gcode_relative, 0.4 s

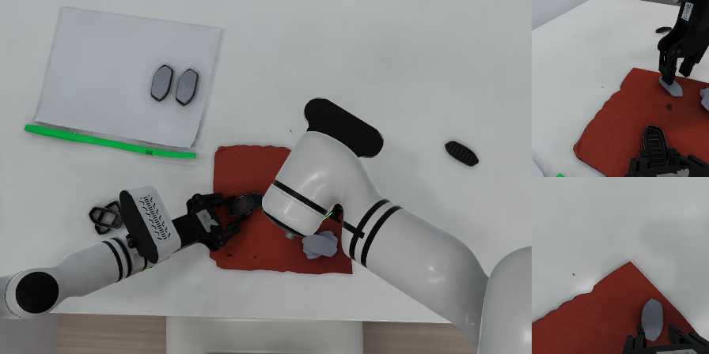R 316 -157 45, 1 1 -100, -52 -85 -1, 32. L 297 -19 21, 34 -59 -73, -86 -50 0, 30. Camera 282 -191 843, 9 14 -99, 3 -99 -14

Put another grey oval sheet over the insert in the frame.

T1 G91 G1 X14.2 Y-9.3 Z-22.1 A0.0 B0.0 C-0.1 S33.0
T2 G91 G1 X0.0 Y0.0 Z0.0 A0.0 B0.0 C0.0 S18.9
